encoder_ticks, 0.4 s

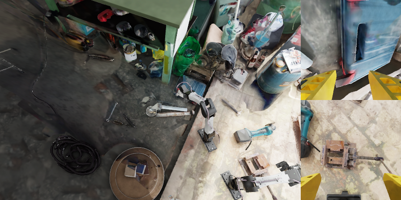R joints -12 77 97 -85 -5 -12, 271 -242 374, 44 0 -90, 3 -100 1, 94. L joints 96 115 78 -36 24 -40, 20 636 111, 37 31 -88, 65 59 48, 47. Camera -633 -22 1775, 17 41 -90, 93 -38 0
1914,2922,3153,1086,1995,1912,94,3139,3362,2936,1643,2323,1597,47

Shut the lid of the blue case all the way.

done
